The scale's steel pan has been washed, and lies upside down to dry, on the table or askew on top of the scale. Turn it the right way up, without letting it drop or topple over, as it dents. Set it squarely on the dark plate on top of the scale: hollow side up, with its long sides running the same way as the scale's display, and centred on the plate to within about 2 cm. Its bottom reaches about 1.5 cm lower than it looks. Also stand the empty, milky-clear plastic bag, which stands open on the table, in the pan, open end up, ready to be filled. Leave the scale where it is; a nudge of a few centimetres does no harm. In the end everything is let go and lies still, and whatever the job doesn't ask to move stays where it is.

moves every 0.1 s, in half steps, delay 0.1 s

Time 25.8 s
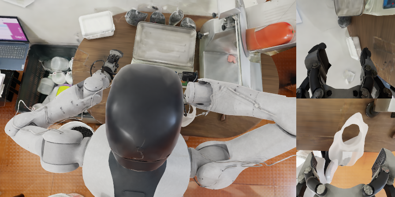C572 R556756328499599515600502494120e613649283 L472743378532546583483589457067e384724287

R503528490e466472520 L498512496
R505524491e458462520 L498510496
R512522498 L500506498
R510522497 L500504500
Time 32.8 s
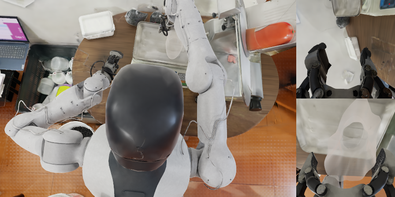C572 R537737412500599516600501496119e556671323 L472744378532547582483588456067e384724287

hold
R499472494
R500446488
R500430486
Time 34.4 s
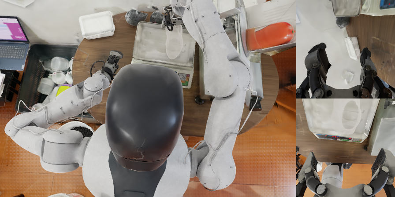C572 R539709399499599516600501496119e564647312 L472744378532547582483588456067e384724287

hold
hold
hold
hold
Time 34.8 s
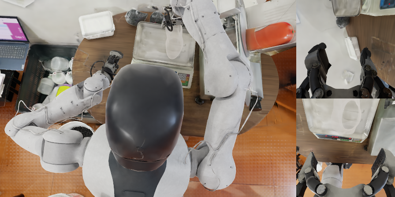C572 R539709399500599516600501496119e565647312 L472744378532547582483588456067e384724287

hold
hold
hold
hold
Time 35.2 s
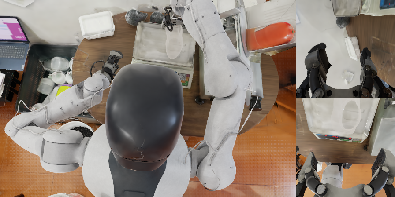C572 R539709399500599516600501496119e565647312 L472744378532547582483588456067e384724287

hold
hold
hold
hold
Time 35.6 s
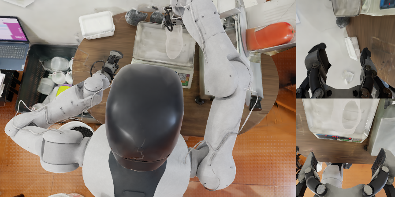C572 R539709399500599516600501496119e565647312 L472744378532547582483588456067e384724287

done
